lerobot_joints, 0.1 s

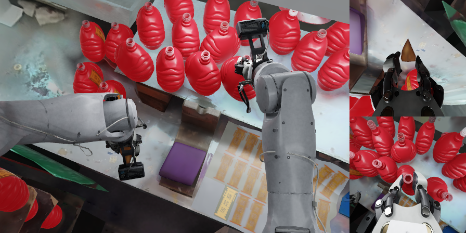R joints -18 -93 68 -43 -70 -9 56, 718 -40 290, 66 35 -66, 47 -88 0, 24. L joints -13 -64 48 -77 100 -43 21, 442 226 73, -2 1 -100, -48 88 1, 36. Camera 197 -13 1037, 38 13 -92, 32 -95 0
{"right_j1.pos": -18.1, "right_j2.pos": -93.4, "right_j3.pos": 68.0, "right_j4.pos": -43.2, "right_j5.pos": -70.0, "right_j6.pos": -9.3, "right_j7.pos": 55.9, "right_grip.pos": 20, "left_j1.pos": -13.1, "left_j2.pos": -64.0, "left_j3.pos": 47.6, "left_j4.pos": -77.0, "left_j5.pos": 99.5, "left_j6.pos": -42.6, "left_j7.pos": 20.6, "left_grip.pos": 30}

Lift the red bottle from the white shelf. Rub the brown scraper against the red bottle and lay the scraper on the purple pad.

{"right_j1.pos": -20.5, "right_j2.pos": -91.7, "right_j3.pos": 68.8, "right_j4.pos": -51.9, "right_j5.pos": -69.2, "right_j6.pos": -8.2, "right_j7.pos": 60.4, "right_grip.pos": 0, "left_j1.pos": -13.1, "left_j2.pos": -62.5, "left_j3.pos": 42.4, "left_j4.pos": -77.5, "left_j5.pos": 88.6, "left_j6.pos": -49.1, "left_j7.pos": 13.6, "left_grip.pos": 0}
